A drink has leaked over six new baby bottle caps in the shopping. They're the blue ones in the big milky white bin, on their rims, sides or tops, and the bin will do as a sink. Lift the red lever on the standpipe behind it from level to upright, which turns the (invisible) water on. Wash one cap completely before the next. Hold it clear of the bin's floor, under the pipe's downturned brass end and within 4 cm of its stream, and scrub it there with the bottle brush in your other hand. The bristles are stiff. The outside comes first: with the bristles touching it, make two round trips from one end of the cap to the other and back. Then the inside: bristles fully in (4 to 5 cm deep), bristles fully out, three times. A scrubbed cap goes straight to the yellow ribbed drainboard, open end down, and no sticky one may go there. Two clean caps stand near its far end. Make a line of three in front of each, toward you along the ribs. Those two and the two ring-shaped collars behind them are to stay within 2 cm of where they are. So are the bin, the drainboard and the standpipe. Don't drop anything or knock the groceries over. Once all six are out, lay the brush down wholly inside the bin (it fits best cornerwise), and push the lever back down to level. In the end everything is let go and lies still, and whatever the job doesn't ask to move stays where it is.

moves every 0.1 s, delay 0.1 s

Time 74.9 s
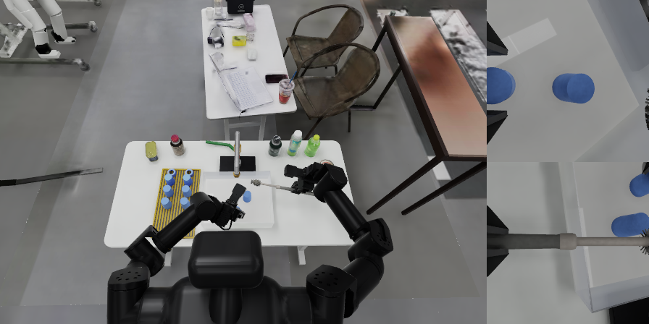C560 R565788375467594505513500599015e602715292 L497803356520591537586502449058e423740292

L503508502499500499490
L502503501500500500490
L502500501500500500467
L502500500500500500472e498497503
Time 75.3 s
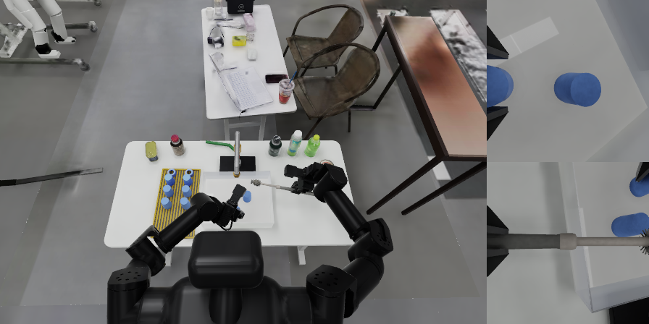C560 R565788375467594505513500599015e602715292 L498805357520591537586501449040e424739292

L501500500500500500483e497497503
L498500501500500500484
L499500500500499500484
L500500500500499500484
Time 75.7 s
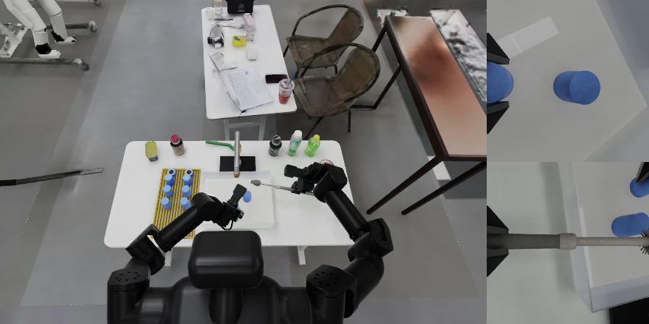C560 R565788375467594505513500599015e602715292 L497805357520591537586501449039e423739293

L500495496500500499490
L498490494499500498490
L494485494499497492490
L492481495498495486490
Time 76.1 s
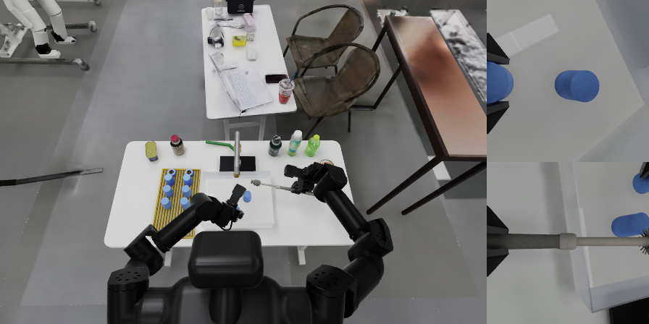C560 R565788375467594505513500599015e602715292 L498800355525590537587496451039e419739290

L491485495496494480490
L491488498496493475490
L490492501494492474490
L491494503492492474490
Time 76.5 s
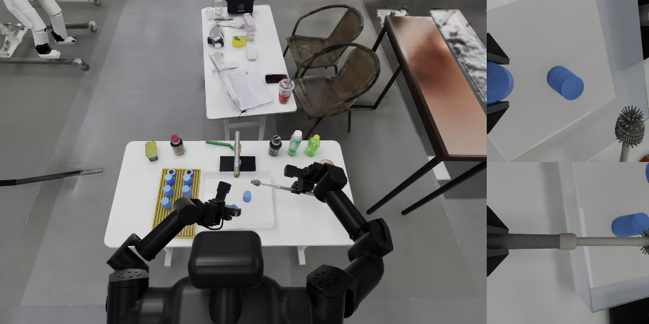C560 R565788375467594505513500599015e602715292 L496794355553578535583462459039e409740283

L494489510490494474490
L496485515488496475490
L499478526487497476490
L503473533486498476490
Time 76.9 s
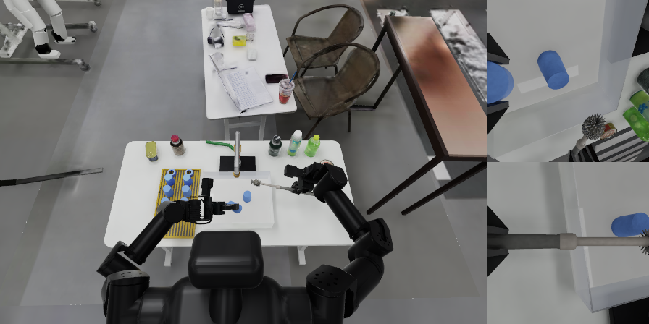C560 R565788375467594505513500599015e602715292 L496788359578557526563427474039e406739282

L506473535488497475490
L507476533489495475490
R489497502 L506483526490495478490
R478495504 L506485523492495480490
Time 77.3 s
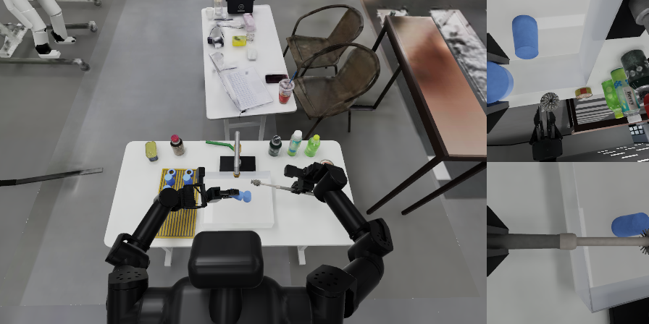C560 R565788376468594505514500599015e601716292 L498778371593529523532406490039e411736291

R475494504 L505489516494496486490
R481496503 L504493511496498491490
R491498502 L502495506498499495490
R496498501 L501498503
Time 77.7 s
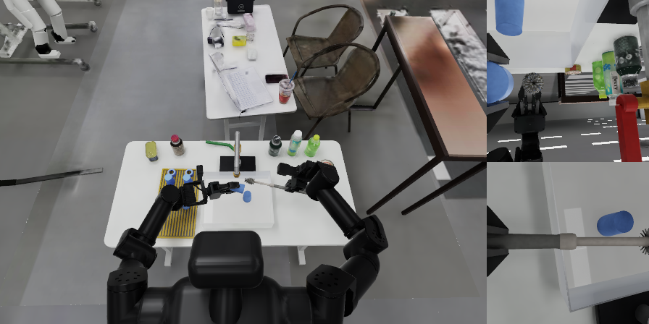C560 R557786377467594505513500599015e599717294 L499775375595516525517402497039e416735295

L501499501
L501499501
L501499502
hold
hold
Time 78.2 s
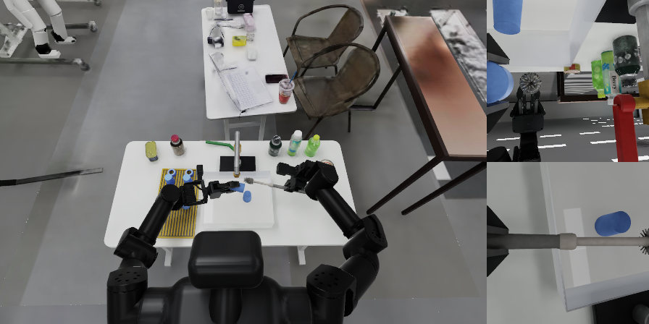C560 R557786377467594505513500599015e599717294 L499775376595516525517402497039e416735295

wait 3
R496498496500500499490
R493496493
R494498491
R498501491
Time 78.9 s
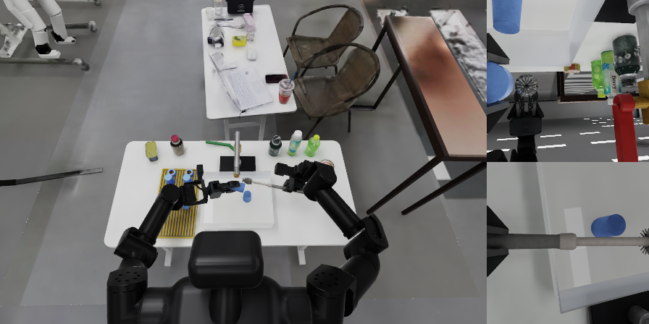C560 R555785375468595505513499599015e599717294 L499775376595516525517402497039e416735295

R487499497
R474497501
R465495504
R465495504
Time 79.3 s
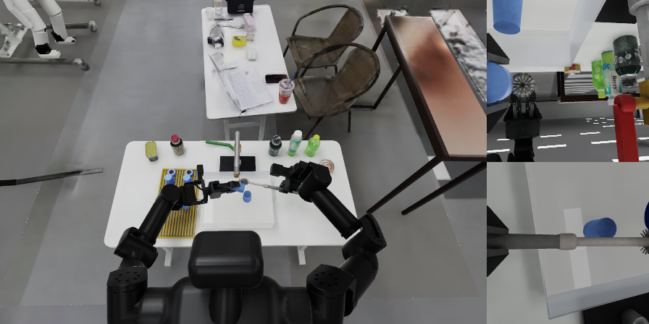C560 R547784375468595505514499599015e596718296 L500775376595516525517402497039e416735295

R466495504
R467495503
R493499498
R520504494
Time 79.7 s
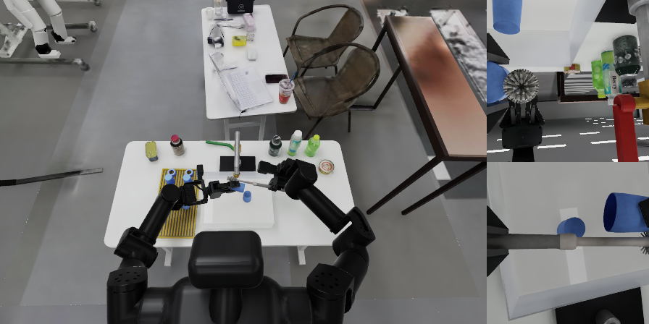C560 R537781377468595506513498599015e593718298 L500775376596516525517402497039e416735295

R534508492
R533509492
R531509492
R531509492
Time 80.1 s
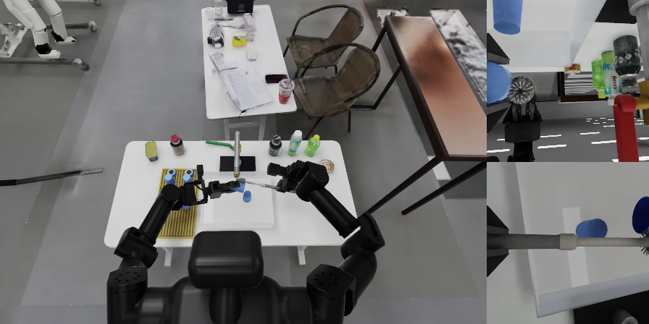C560 R551783375468595506513498599015e597717295 L500775376595516525517402497039e416735295

R505504497
R479500501
R463496504
R464494504
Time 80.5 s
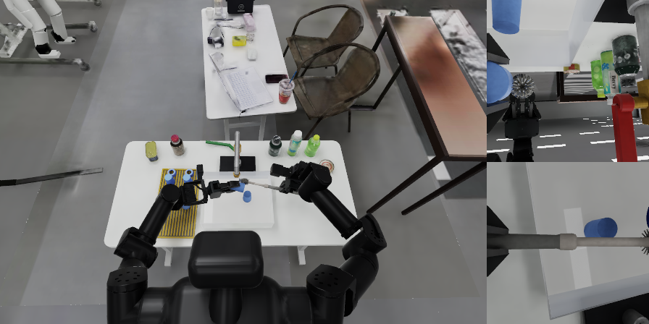C560 R547784375468595505514499599015e596718295 L499775376595516525517402497039e416735295

R466495503
R467495503e480508511
R492499499e494506500
R517504494
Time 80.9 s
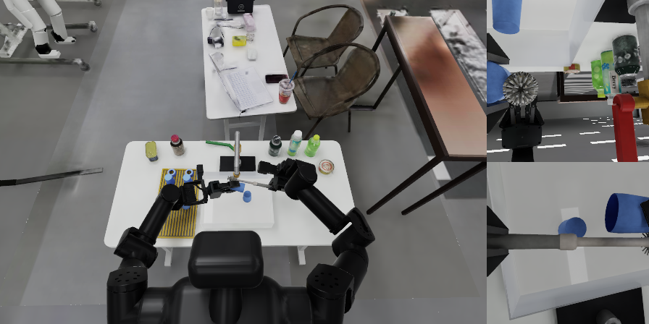C560 R537781377468595506513498599015e592719298 L499775376595516525517402497039e416735295

R533509491
R534509492
R534509492
R535509492
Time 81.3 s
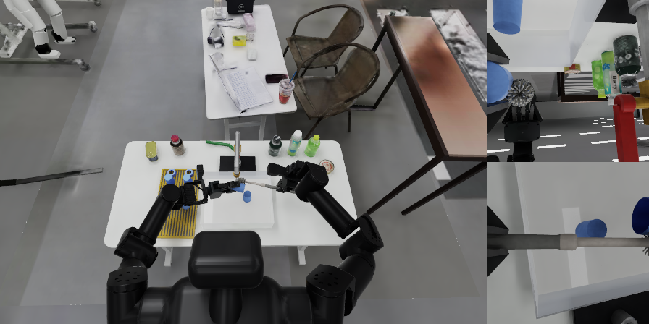C560 R551783375468594506513498599015e598718293 L500775376595516525517402497039e416735295

R530509489498502500490
R526509485499503500490
R514506477499503500490
R504503472499503500490
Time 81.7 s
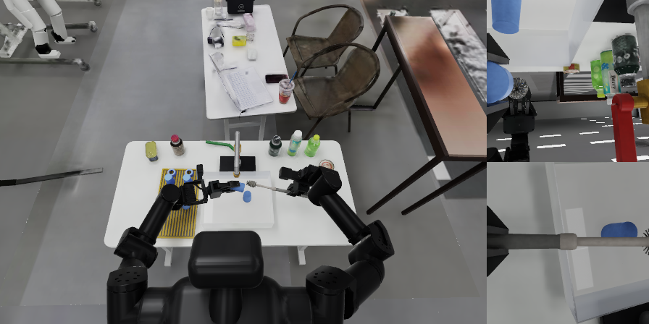C560 R561786369468595506516499599015e603717288 L499775376595516525517402497039e416735295

R497502479500502500490
R497502487
R498501494
R500500498
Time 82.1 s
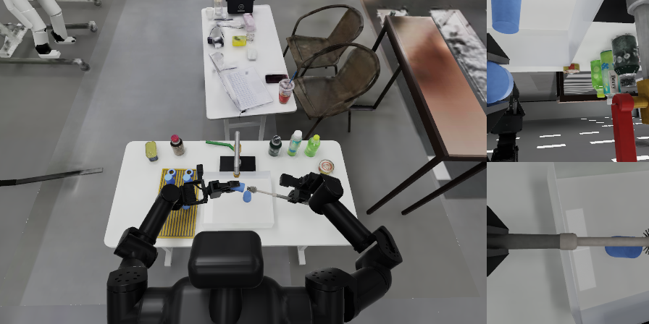C560 R560786363469595506517499598015e607717283 L499775376595516525517402497039e416735295

hold
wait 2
R500500499499501499490
R500500499499501497490
R489498502
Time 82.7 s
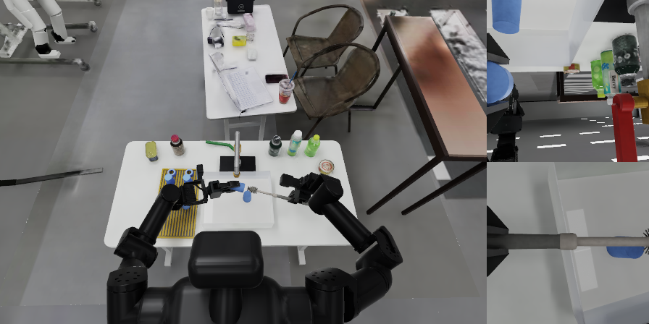C560 R561786363471595506519500598015e606717284 L499775376595516525517402497039e416735295

R479497504
R467495507
R462493508
R468493507
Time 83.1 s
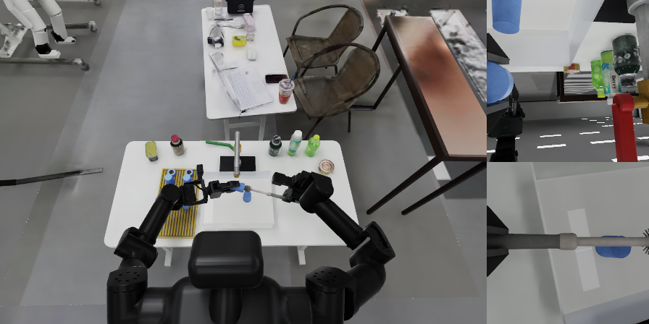C560 R549785365471596506519500598015e602719287 L499775376595516525517402497039e416735295

R478495505
R500500500
R515503496
R532506493
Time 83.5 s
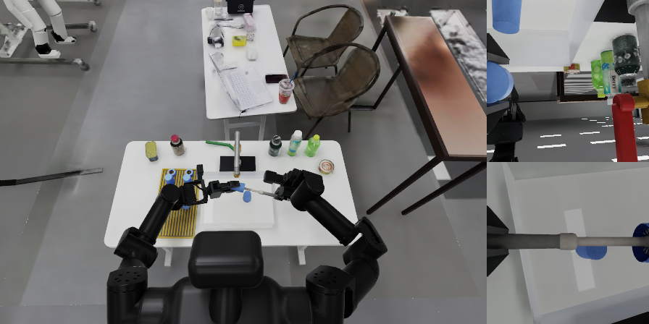C560 R547784365471595506518499598015e601719289 L499775376595516525517402497039e416735295

R538507492
R533506493
R523505495
R501501500
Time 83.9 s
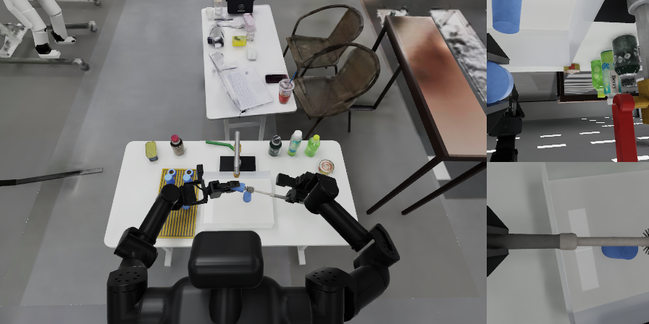C560 R559786363471595506518499598015e605718285 L499775376595516525517402497039e416735295

R486499504
R469495507
R462493508
R468494507
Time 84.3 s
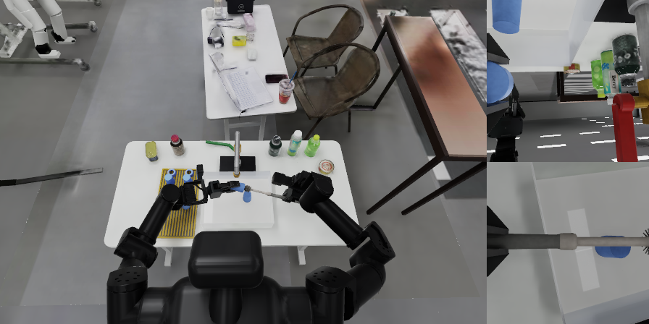C560 R550785365471596506519500598015e602719287 L499775376595516525517402497039e416735295

R478496505
R500499500
R515502496
R531506493
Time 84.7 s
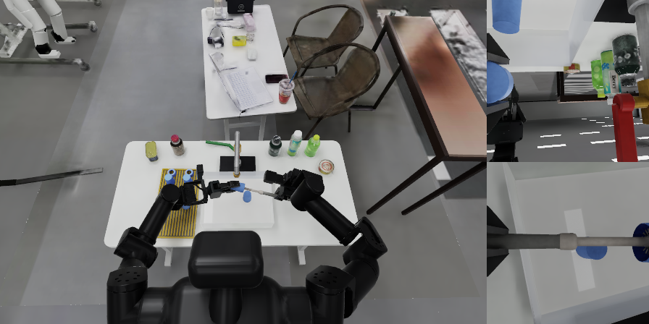C560 R547784366471595506518499598015e601719289 L499775376595516525517402497039e416735295

R538507491
R533507493
R523505495e506500490
R500501500
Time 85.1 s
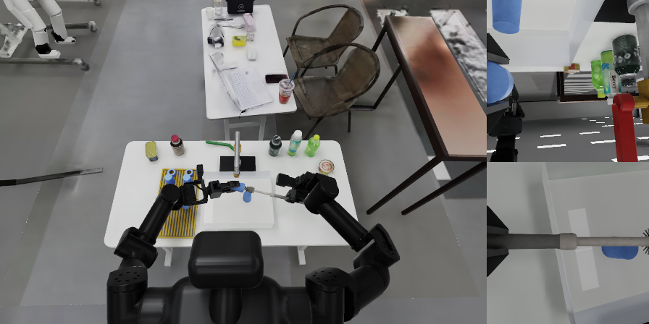C560 R559785363471595506518499598015e605718285 L499775376595516525517402497039e416735295

R486499504
R469496507
R462494508
R467494506
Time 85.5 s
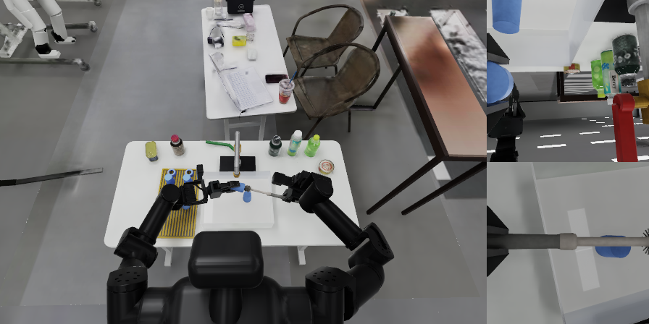C560 R549785365471596506519500598015e601720287 L499775376595516525517402497039e416735295

R478495505
R500499500
R516502496
R532506493
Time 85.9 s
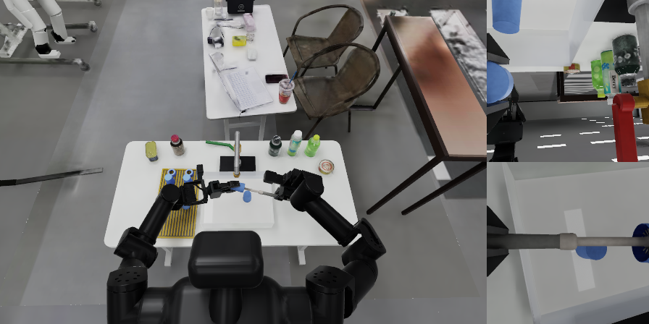C560 R547784365471595506518499598015e600721288 L499775376595516525517402497039e416735295

R538507492
R533507493
R523505495
R510503497
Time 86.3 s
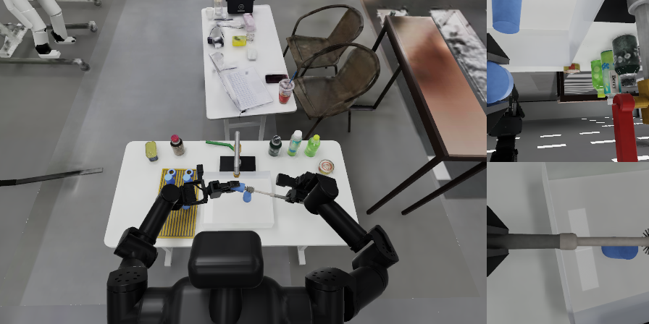C560 R559786363471595506518499598015e605718284 L499775376595516525517402497039e416735295

R505502499
hold
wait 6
L483499498502500504490
L466498497504499509490
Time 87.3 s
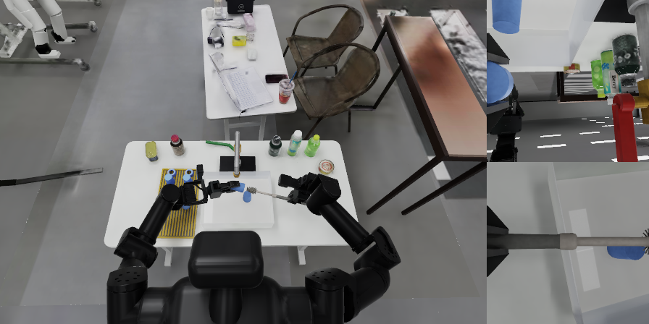C560 R560786363471596506518500598015e606718283 L498774375595518525519402496039e412735293

L445500491507498518490
L436502483509499525490
L432504478509501529490
L434506475508503530490
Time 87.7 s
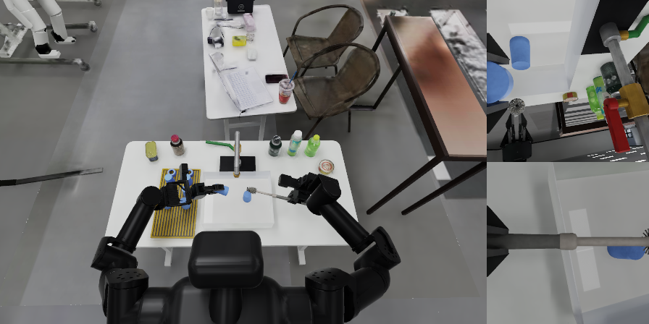C560 R560786363471596506518500598015e606718283 L474775370584546529551415486039e397731284

L435507475507505529490
L434509475506506530490
L434513477505505530490
L435516479505504530490
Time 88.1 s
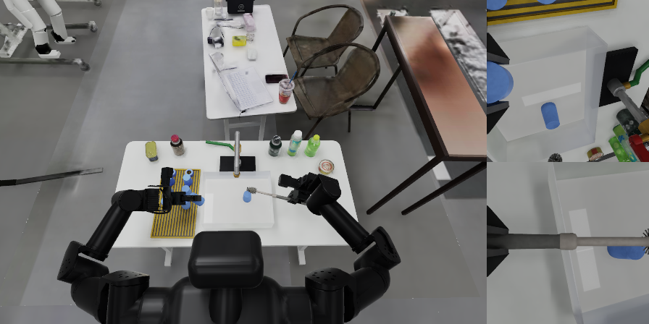C560 R560786363471596506518500598015e606718283 L447779360559575529581447474039e381722275

L437522481506501530490
L439526483507500529490
L448533483506499524490
L455538485506497521490
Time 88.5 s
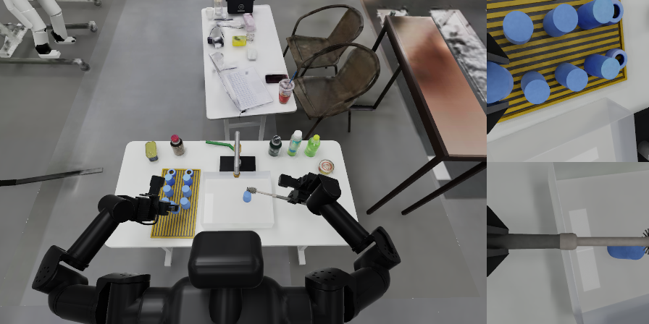C560 R560786363471596506518500598015e606718283 L422789355524589538595487471039e374715268

L472536487503498513490e501508485
L487531489500499506490e505512491
L496521496
L500515497
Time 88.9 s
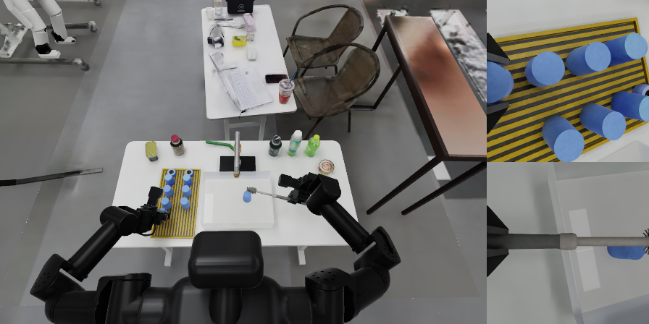C560 R560786363471596506518500598015e606718283 L413801351510590542596502473039e373717263

L501507499
L501503499
hold
hold
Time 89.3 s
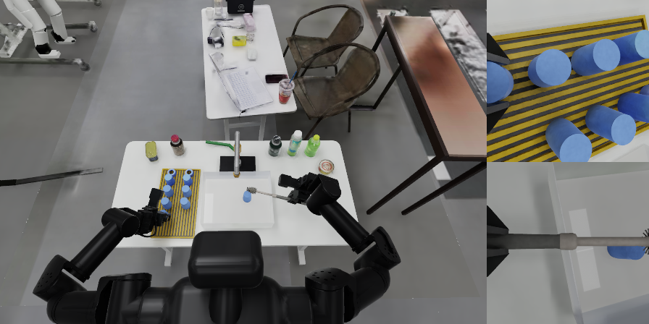C560 R560786363471596506518500598015e605718284 L413803351510590542596501474039e374718263

R507502516500498500490 L500500499500500500520
R514504531499496500490 L500499499500500500520
R514502533500497500490 L500492499500501500515
R510500528501498500490 L500483500
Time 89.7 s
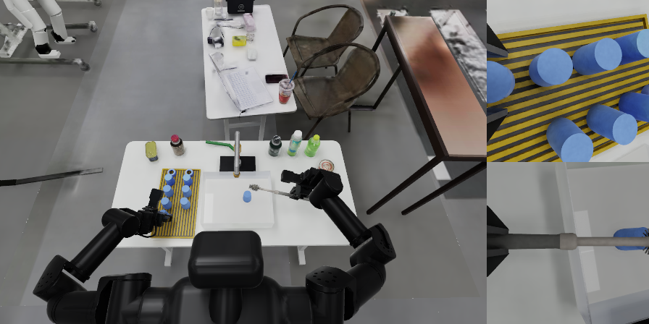C560 R564788371471595504515501599015e603718288 L414802350511591541596500473057e373717263

R504499515 L502470504503503500500
R500498505 L506460507506506499500
R498499501 L524463512510509498500
L540471515512512497500
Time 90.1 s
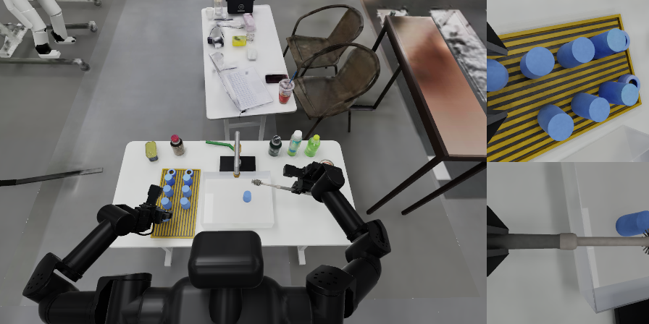C560 R566788375471596504514500599015e600717291 L418789354516587547594502466057e372714263

L557482512511511496505
L563488511510508497505
L568493508509506497500
L568495508508505497500
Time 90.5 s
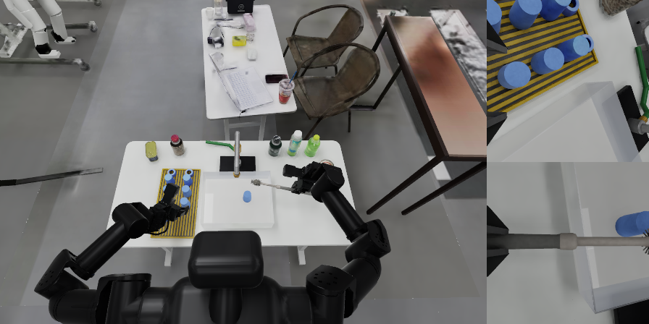C560 R565788375471596504514500599015e600717292 L442785358525578557589505455061e378721266

L569498507507505497500
L569500507506504497500
L568503507505503496500
L567505507505502495500
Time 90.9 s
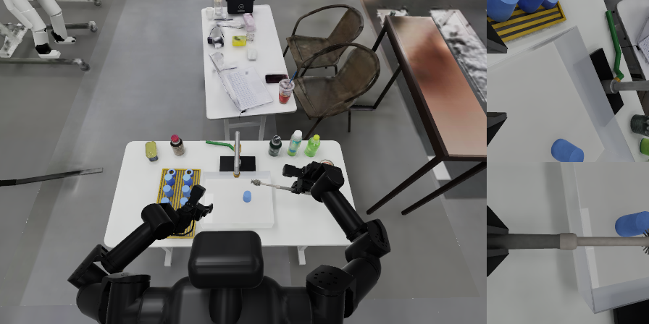C560 R565787375471596504514500599015e600717292 L469786361531572562587506451061e393734272

L566508507504501495500
L565511506503502495500
L559510506502501495500
L552509505502501495500e541514505
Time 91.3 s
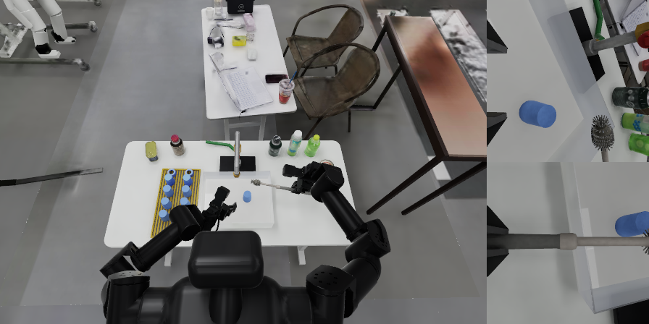C560 R565787375471596504514500599015e600717292 L494791364536567565586502450061e409742277

L537506505502500497500e530509503
L526506501500500498500
L511502502
L503498502
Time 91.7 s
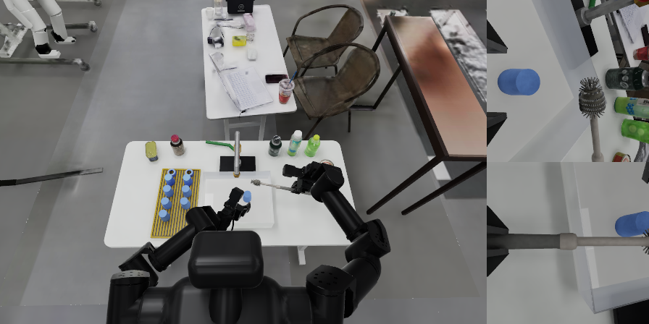C560 R565787375471596504514500599015e600717292 L506793365539565566586500449061e419745279

L499498502
L499498502
L499498502
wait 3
L504509510
L509518519
L513522522500500500500
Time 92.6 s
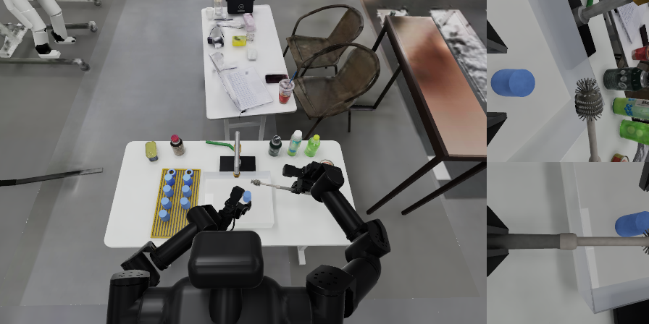C560 R565787375471596504514500599015e600717292 L507796370538564566586500450061e422745281

L515522523
L512517517
L509511511
L506506506500500500487
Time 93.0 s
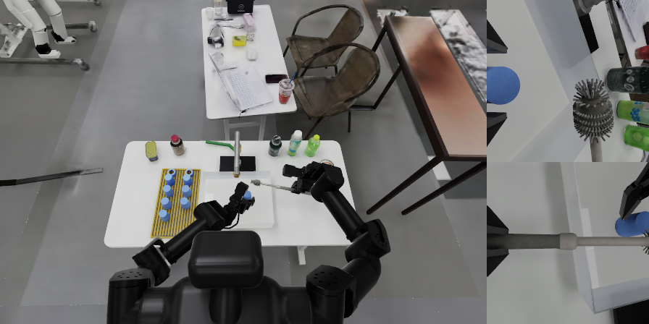C560 R565787375471596504514500599015e600717292 L511803377538564566586500450061e428744286

L504503502500500500487e499495508
L503501499500500500465e497496507
L498501501501500501471
L498501500500500500482
